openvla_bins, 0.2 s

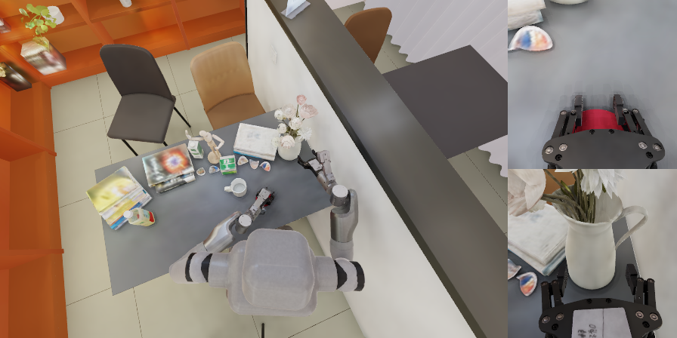R 255 -65 1013, -35 -70 63, 93 -36 12, 70. L 80 125 1133, 51 -51 69, 81 55 -20, 37. Camera 1124, 0 -34 -94

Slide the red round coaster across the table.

128 128 128 128 128 128 255 122 135 125 128 128 128 140
